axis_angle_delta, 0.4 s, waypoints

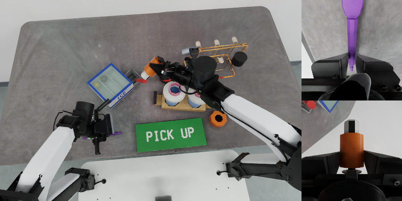R 367 -3 249, 58 79 -20, -40 49 78, 42. L 182 213 31, 2 -31 -95, 100 4 1, 13. Camera 35 33 796, 35 -2 -94, -8 -100 -1

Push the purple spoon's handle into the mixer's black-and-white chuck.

right position: 0.5 -0.3 0.6; rotation: 0.01 -0.73 -0.68 2.4; gripper: 2.7
left position: 3.5 -3.4 7.8; rotation: -0.87 -0.39 0.31 19.0; gripper: 0.0
